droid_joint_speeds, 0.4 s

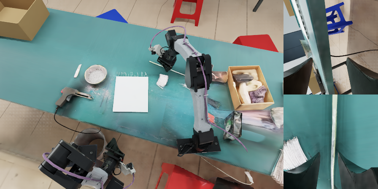R joints 8 140 118 -59 -15 -50, 483 -221 18, 12 28 -95, 87 -50 -3, 31. L joints -126 111 30 -25 -63 -18, 41 117 -2, 80 -42 -43, -37 22 -90, 59. Camera -145 -23 902, 46 -2 -89, -7 -100 -1

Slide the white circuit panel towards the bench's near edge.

[0.00, 0.01, 0.40, -0.40, 0.00, -0.01, 0.63, -0.01, 0.00, -0.01, 0.00, -0.01, 0.00, 0.34]
